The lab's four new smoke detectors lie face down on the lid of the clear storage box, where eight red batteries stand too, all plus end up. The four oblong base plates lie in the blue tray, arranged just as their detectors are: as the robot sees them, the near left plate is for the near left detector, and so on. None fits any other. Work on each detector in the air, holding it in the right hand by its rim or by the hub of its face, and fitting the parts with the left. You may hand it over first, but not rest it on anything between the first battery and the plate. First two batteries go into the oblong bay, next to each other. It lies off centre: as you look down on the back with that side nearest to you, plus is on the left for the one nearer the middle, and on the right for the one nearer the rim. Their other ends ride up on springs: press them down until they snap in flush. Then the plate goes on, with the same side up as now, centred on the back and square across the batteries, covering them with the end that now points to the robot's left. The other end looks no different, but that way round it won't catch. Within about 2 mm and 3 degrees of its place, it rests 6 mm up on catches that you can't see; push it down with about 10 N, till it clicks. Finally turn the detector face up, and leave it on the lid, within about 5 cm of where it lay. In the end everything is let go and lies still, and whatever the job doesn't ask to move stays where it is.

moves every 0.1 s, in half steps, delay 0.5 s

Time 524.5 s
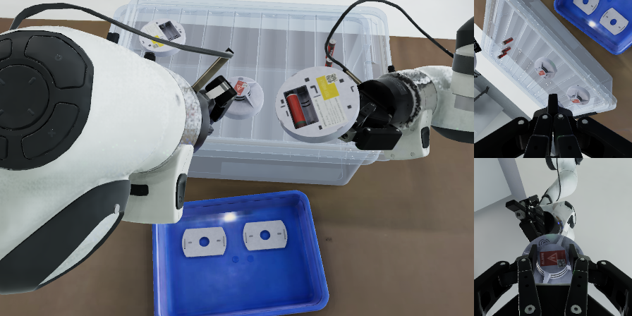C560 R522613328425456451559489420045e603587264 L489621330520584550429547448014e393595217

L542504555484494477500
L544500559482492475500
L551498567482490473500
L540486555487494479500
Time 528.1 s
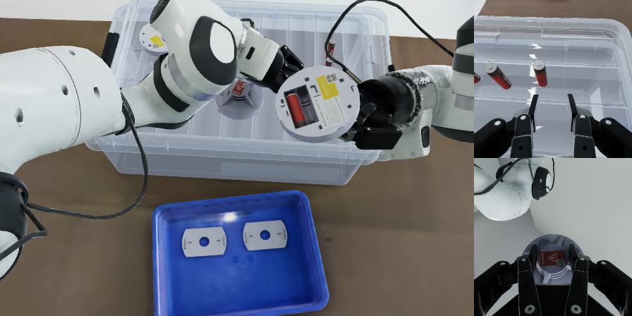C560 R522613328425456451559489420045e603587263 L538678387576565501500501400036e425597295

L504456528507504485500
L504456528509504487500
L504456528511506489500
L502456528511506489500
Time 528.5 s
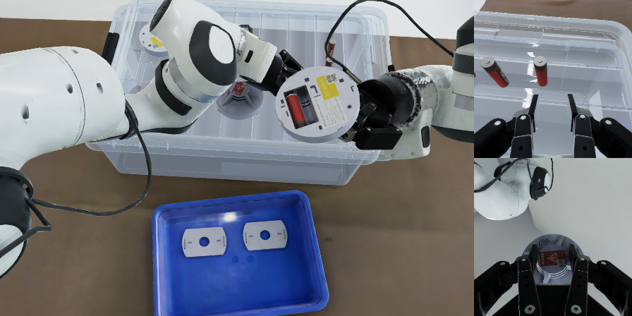C560 R522613328425456450559489420045e603587263 L538680387578563500502497400036e425598297

L502456528511506489500
L502460526509506491500
L501468518508504493500
L501480510504502496500
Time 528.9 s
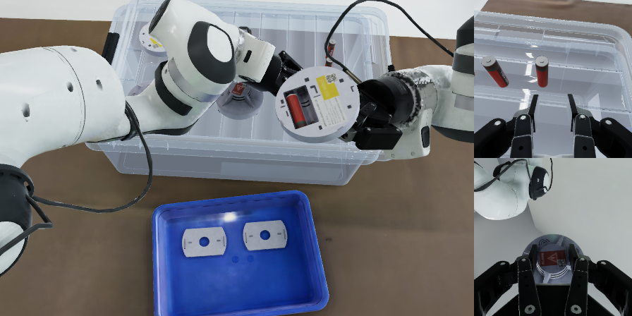C560 R522613328425456450559489420045e603587263 L539680387579561499503495400036e425599298

L502490502
L502500496
L502502496
L500502496
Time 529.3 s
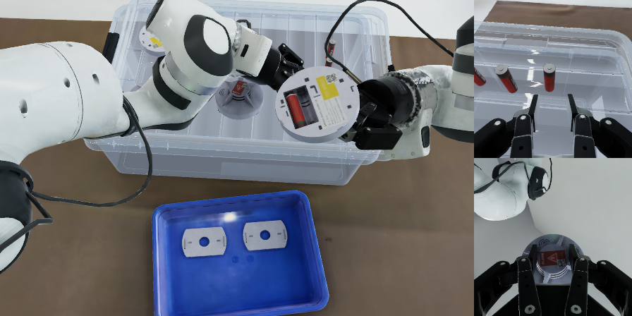C560 R522613328425456451559489420045e603587263 L539676390581559499501498400036e425599298

hold
hold
hold
hold
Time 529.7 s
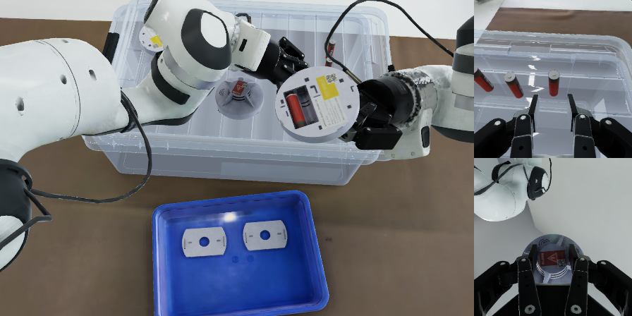C560 R522613328425456451559489420045e603587263 L539674391582557500500499400036e425599298

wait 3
L502506500
L506508500
L516516499
L526520498
L532522500
L534520506
L531514510
L527508512
L521502515504498500492
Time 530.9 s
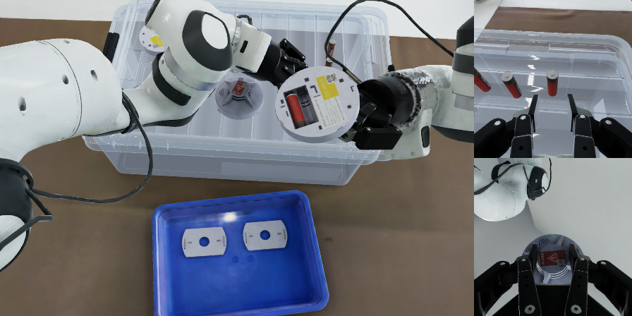C560 R522613328425456450559489420045e603587263 L540676390582557499499499400036e425600299

L515498513504498500492
L513496513504498500492
L511496511
L511498511
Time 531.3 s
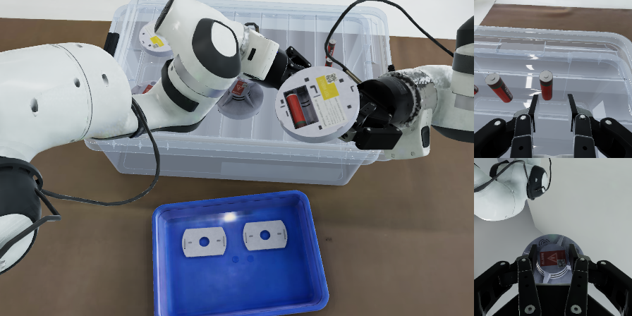C560 R522613328425456450559489420045e603587263 L543679389582558498499498400036e426601300

L511500509
L508502505
L504502504
hold
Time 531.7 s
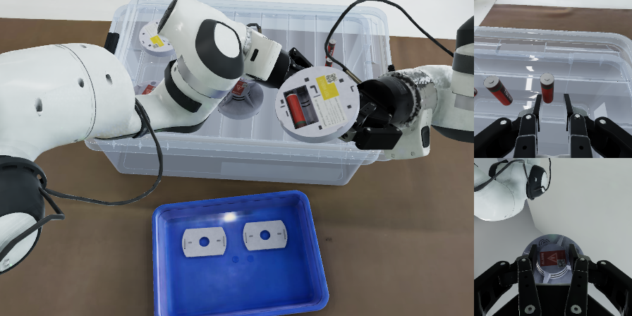C560 R522613328425456450559489420045e603587263 L544679389582558498499498400028e427601301

hold
hold
hold
L496500498500500502472
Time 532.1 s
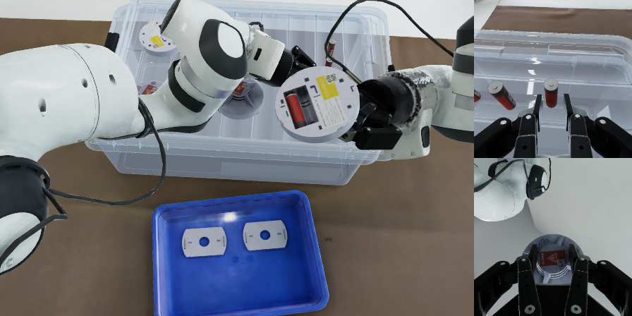C560 R522613328425456450559489420045e603587263 L545679390582557500500500400028e428602301

L496500498500500502472
L496500498500500502473
L496500498500500502487
L496500498500500502487
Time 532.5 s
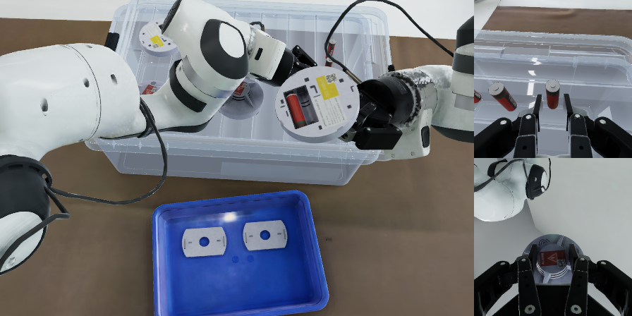C560 R522613328425456450559489420045e603587263 L545679390582557500500500400028e428602301

L496500498500500502487
hold
hold
hold
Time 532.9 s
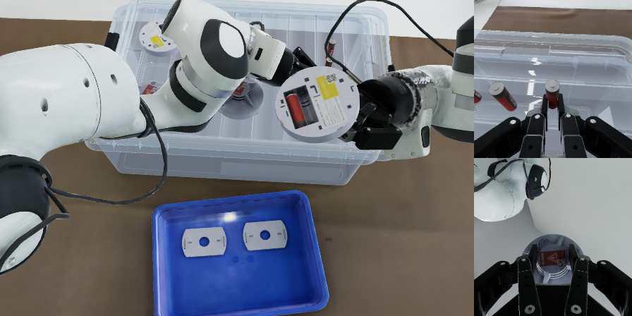C560 R522613328425456450559489420045e603587263 L545679390582557500500500400013e428602301

hold
L498490498
L498482498
L498456498492498501490
L498434496488496501490
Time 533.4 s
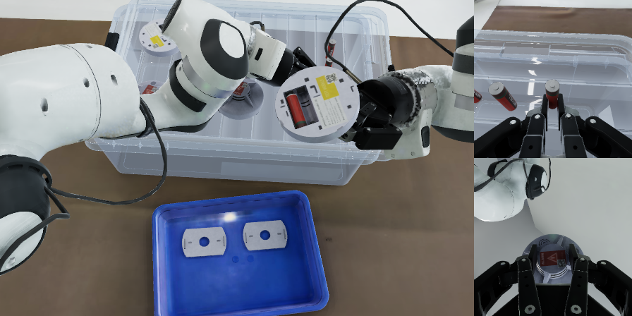C560 R522613328425456450559489420045e603587263 L545679390582558500500500400013e428602301

L485414481474494504490
L474404466464492506490
L456416447461492509490
L443430436461492509490
L437446426463492509490
L430460421463490511490
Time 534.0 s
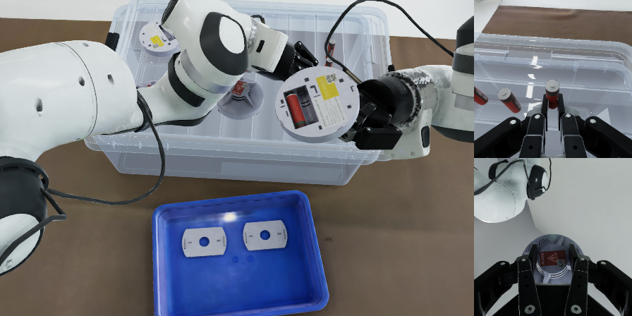C560 R522613328425456450559489420045e603587263 L545674391581559500502497400013e427601300

L426464415463490511490
L424464413465490510490
L439474430474494508490
L439474430475494510490
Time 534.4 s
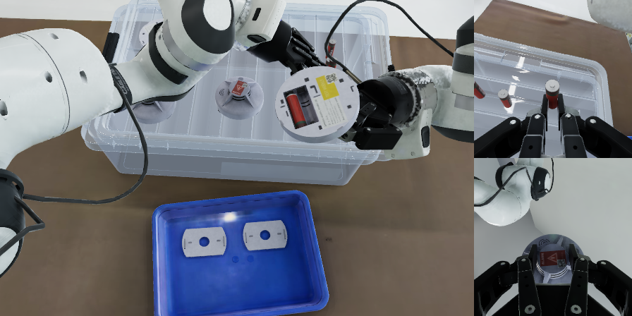C560 R522613328425456450559489420045e603587263 L541661386579561493507480402013e424597295

L437474426471492512490
L432468420467492512490
L443474436475494510490
L441470434477494510490
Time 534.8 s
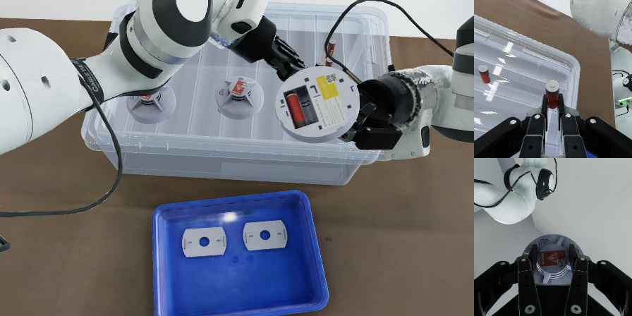C560 R522613328425456450559489420045e603587263 L533655377577563486513464408013e419592287

L439470428473492510490
L432466418469490512490
L445472434477492510490
L443470432477492510490
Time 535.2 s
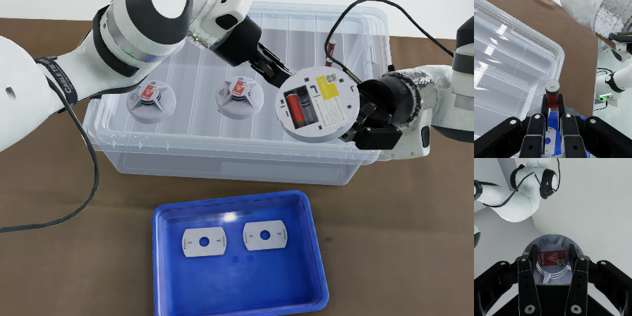C560 R522613328425456450559489420045e603587263 L525650368574565481519453414013e416589280

L441468428475492512490
L434466420471492514490
L445472436479494509490
L445470434479492511490
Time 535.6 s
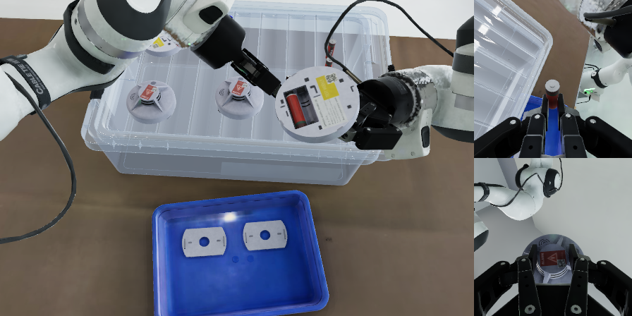C560 R522613328425456450559489420045e603587263 L517645360571566475527442423013e412586273

L441468428475490512490
L436464420471490514490
L447472435479492509490
L445470434479492511490
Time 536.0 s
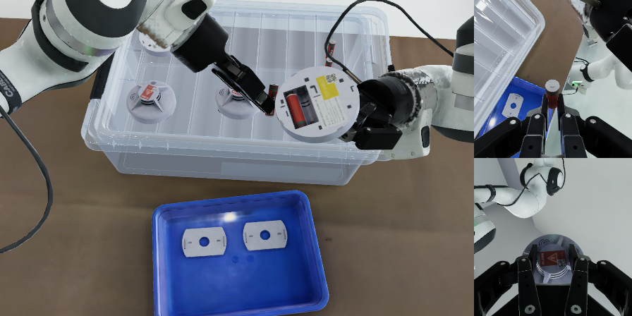C560 R522613328425456450559489420045e603587263 L511641353569567471533436430013e409585267

L443470430477492514490
L436464420473490516490
L450472437479492511490
L449470435479492511490
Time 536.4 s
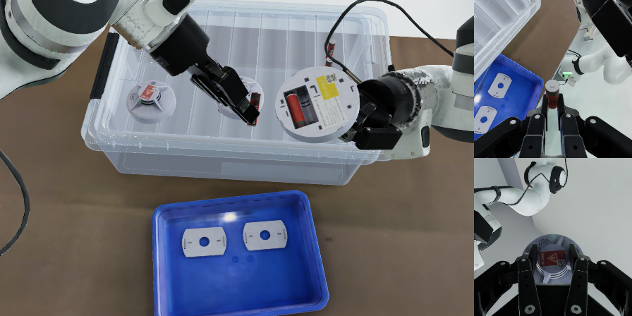C560 R522613328425456450559489420045e603587263 L504636345566568466540431440013e407584260

L445468430477490514490
L439464422473490516490
L452472437481492511490
L457456435477490516490
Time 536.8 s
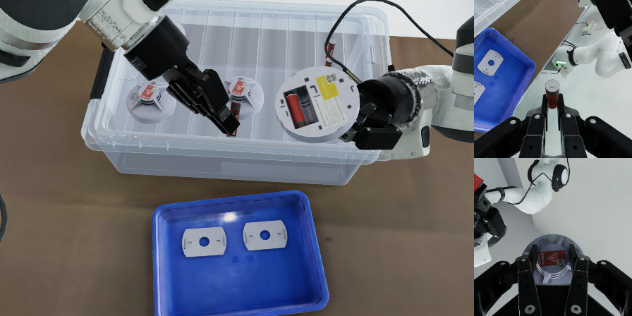C560 R522613328425456450559489420045e603587263 L497631337562568462548428450013e404584255

L463442430471488522490
L490414445464484529490
L518390467464484533490
L547374491464484535490
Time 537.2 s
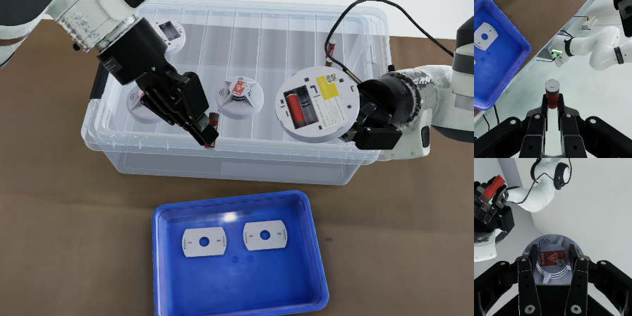C560 R522613328425456450559489420045e603587263 L489625328559568457557427462013e402585249

L569370507462488535490
L588390520460490535490
L598410527456490533490
L604448529456492533490
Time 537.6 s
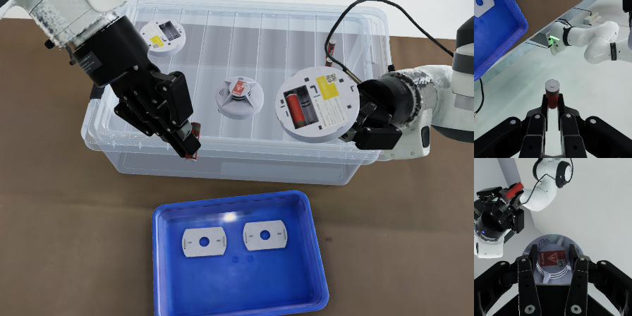C560 R522613328425456450559489420045e603587263 L486617321555568452567430477013e402585247

L602476523460494529490
L583490516467498522490
L567494511473500520490
L553492506479500517490
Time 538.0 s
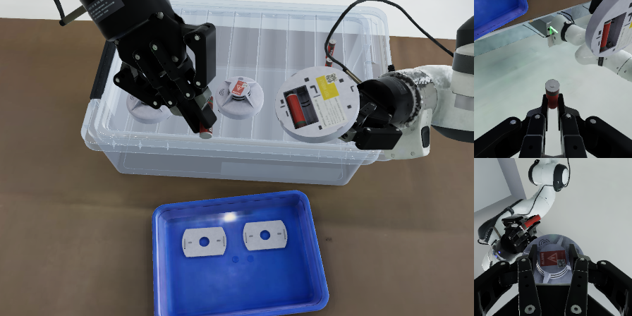C560 R522613328425456450559489420045e603587263 L493601320548571448582443497013e406585257

L542490503483500515490
L534492502487502513490
L526496500489502511490
L520496501491504509490
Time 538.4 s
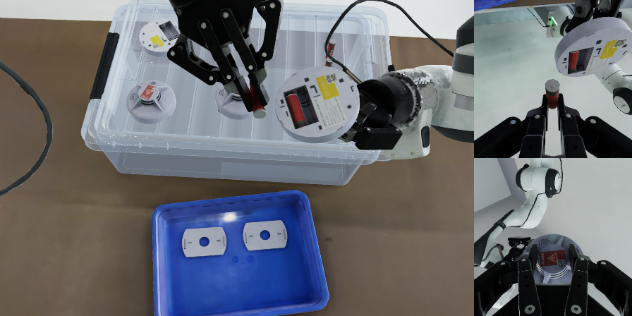C560 R522613328425456450559489420045e603587263 L507599324541568439589457512013e413587275

L518498501493504509490
L518498499493504509490
L518498499493504509490
L518498499492504507490
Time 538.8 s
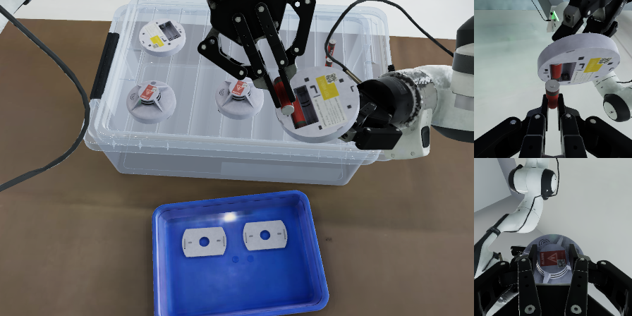C560 R522613328425456450559489420045e603587263 L514599325538566435592465518013e418590284

L514498499492504505490
L508496497494506502490
L502496496496506500490
L500494496496506500490
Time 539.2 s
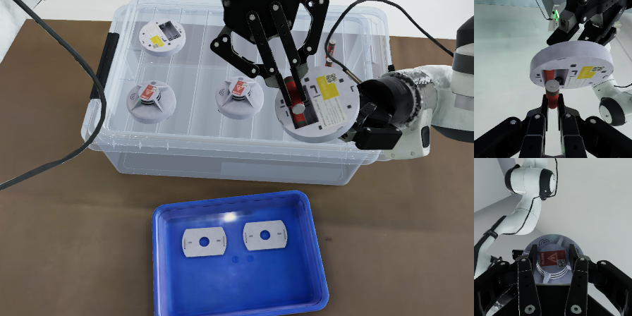C560 R522613328425456450559489420045e603587263 L517599326536566434593470521013e420592287

L500494494496506500490
L500494494496506500490
L502494496498506500490
L502496498
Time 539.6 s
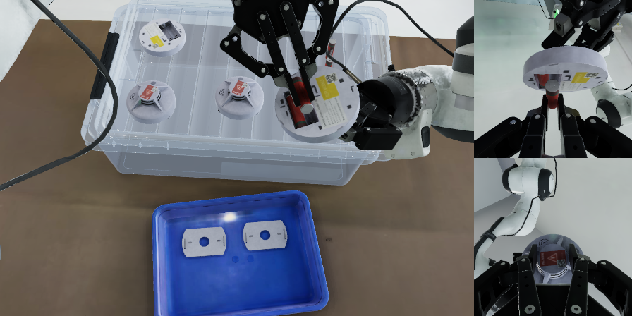C560 R522613328425456450559489420045e603587263 L519600326535566433594473522013e422594290

hold
hold
hold
hold
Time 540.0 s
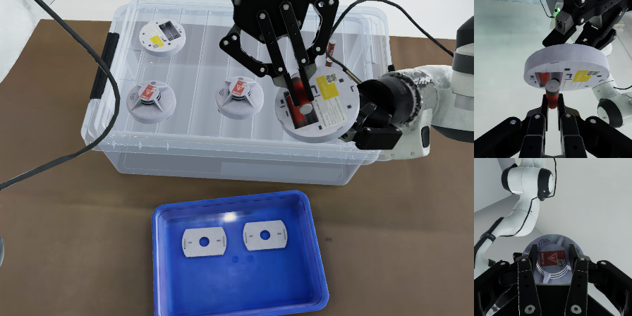C560 R522613328425456450559489420045e603587263 L519599326534565432594473521013e422594291

hold
hold
hold
hold
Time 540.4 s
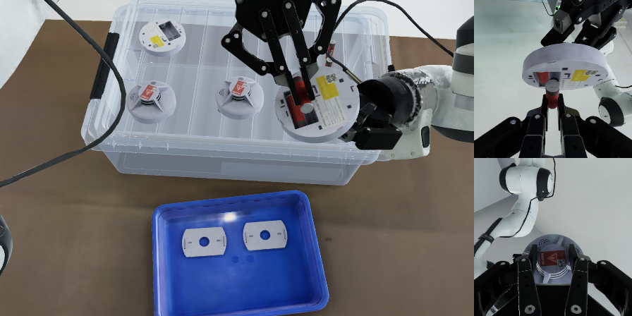C560 R522613328425456450559489420045e603587263 L519599326533565431594473520013e423595292

L502506496
L504512494
L506518496
L506524498
L506524500
L506522504
L504518506
L503514510
L503512512
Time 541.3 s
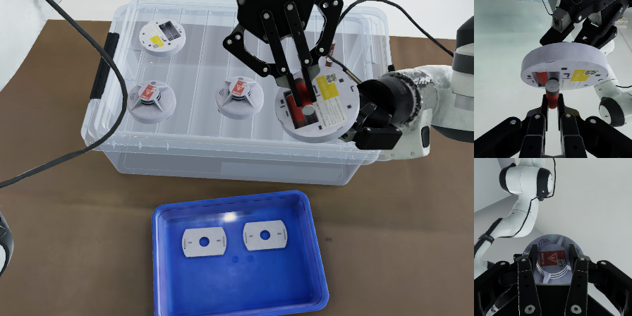C560 R522613328425456450559489420045e603587263 L519600325532565431595474519013e423595292

L501512514
L501512514
L501512514
L501512514
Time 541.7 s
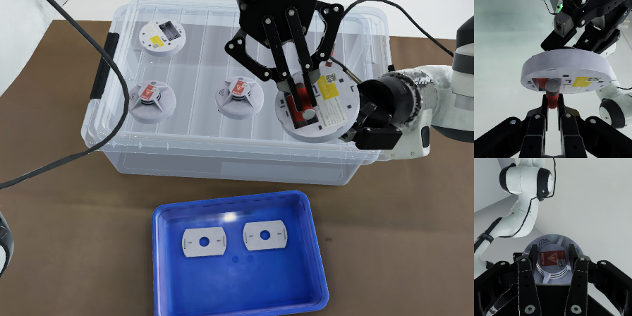C560 R522613328425456450559489420045e603587263 L520601325532564430595475520013e424595292

L503512514
L501510510502498498514
L498508506502500498513
L498506504500500498513
L498502502500500498505
hold
L498498496
L498498496
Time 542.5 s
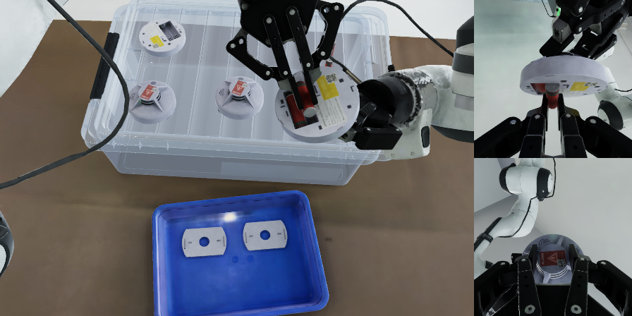C560 R522613328425456451559489420045e603587263 L520602326533565431594474520017e424595292

L500498496
L500496496
L500496496
L500496496
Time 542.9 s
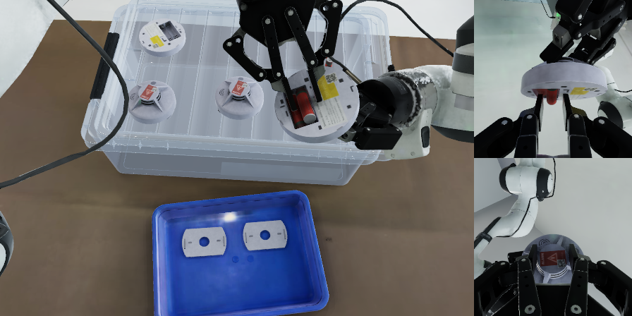C560 R522613328425456451559489420045e603587263 L520603327533565431594473520026e423595292

L497486492
L495476490
L495474478
L496476468
L498482468
L502490470
L504496478494500502474
L507500485494500500474
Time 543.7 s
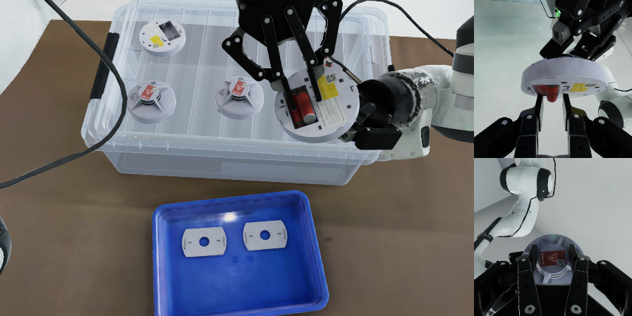C560 R522613328425456451559489420045e603587263 L520602327533565432594473520026e423595292

L511504489494500500475
L512506493496498500491
L514510493
L514512493
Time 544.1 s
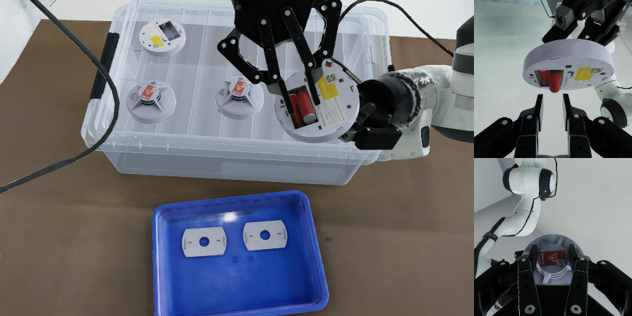C560 R522613328425456451559489420045e603587263 L518600323533566433594473519025e422593289

L512510493
L512512493
L512518495
L512520495
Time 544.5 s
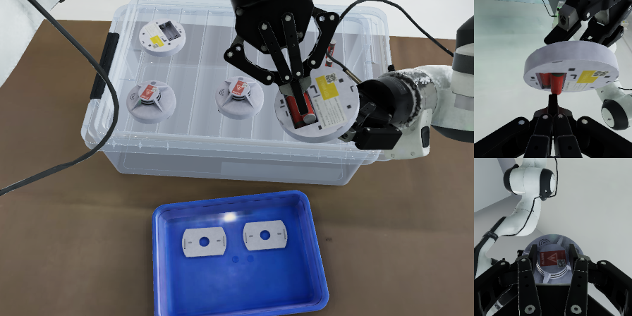C560 R522613328425456451559489420045e603587263 L519601323532566432594474520000e422593288

L514522497
L512520497
R498496500 L512518497
R498496500 L512518497
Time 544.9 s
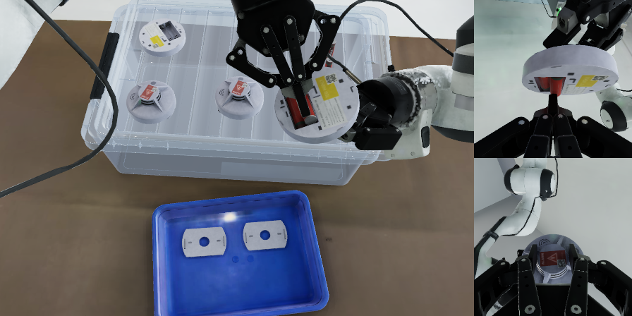C560 R522613328425457450559489420045e603587263 L519602323533566433594474521000e421593288

R498494500 L510516497
R498494500 L510516497
R498494500 L510514497
R498496502 L506506498
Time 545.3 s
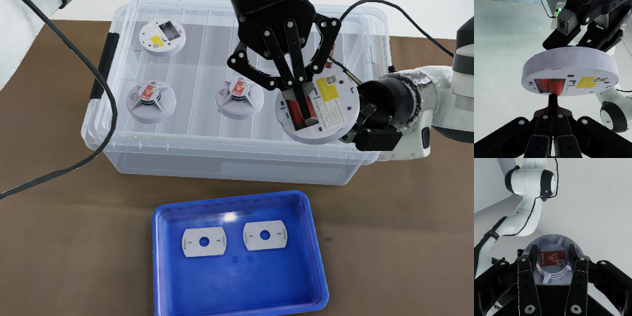C560 R522614328425457450559488420045e603587263 L520603323533566433594473521000e421592287

R498494502 L506504500
R498494502 L506504500
R498494502 L506504500
R498494502 L506504500
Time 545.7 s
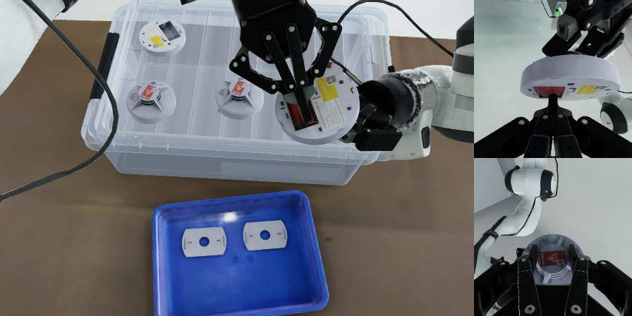C560 R522614328425457450559488420045e603587263 L520605323533565432594474521000e421592287

R498494502 L506504500
R498494502 L506504500
R498494502 L506504500
R498494502 L506504500
R498494502 L506504500
R498494502 L504494498
R498494502 L502484498
R500496502 L492466497500502498500
L484448495502502496500
L465448490509504487500
R504510496 L445450488517506479500
R504518494 L427458485526508470500
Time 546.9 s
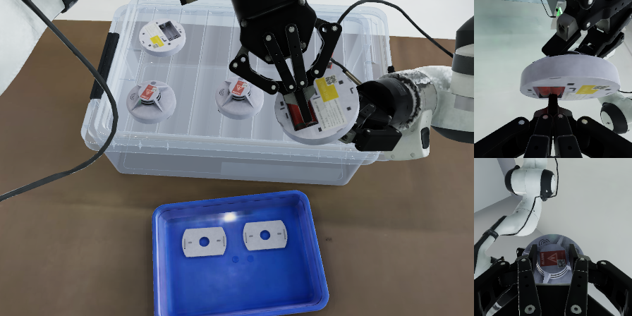C560 R522613328425456450559489420045e603587263 L520604323533565432594473521000e421592287

R504520494 L415468482532508464500
R504520500 L414488478536508463500
R502520504 L418504474536508463500
R501518516 L428532473536510465540
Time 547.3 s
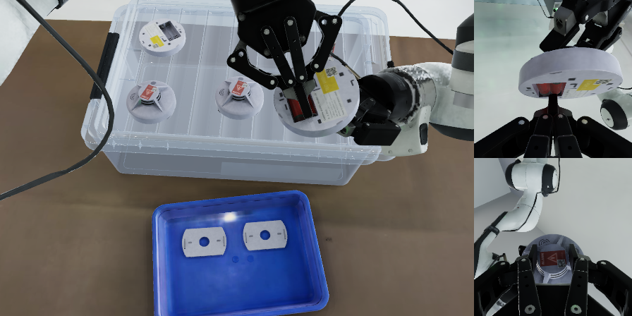C560 R521611329425455451559490420045e603587263 L519601322535566434593469518000e420591285

R500518528 L436554474536510467540
R500518530 L452548479526508474540
R499518542 L457556481529508478540
R498518552 L459558485531510478540
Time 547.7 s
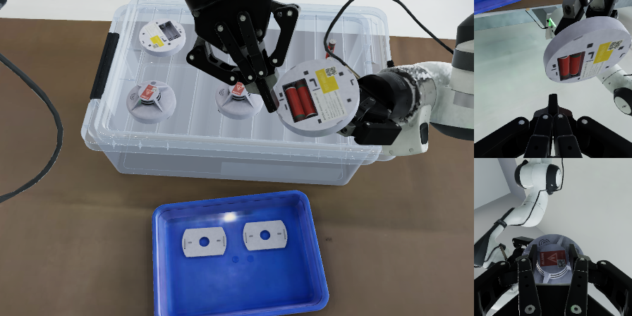C560 R521611328425455451559490420045e603587263 L509598322542570443588452505000e413587273

R497518550 L465548486527510482535
R498516556 L471556492531512484522
R498516560 L478562498535514484509
R500514554 L486548499531512488500
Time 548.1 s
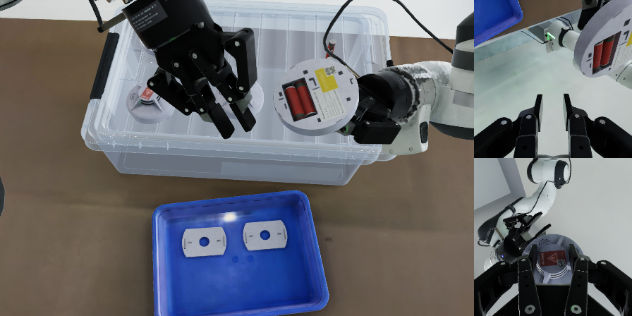C560 R521611329425455451559489420045e603588264 L500606320549572452579440491034e406584255

R500512556 L496554502531514490500
R498512556 L508558505536516492500
R500510552 L515548507532516492500
R500508556 L521552507534518494500
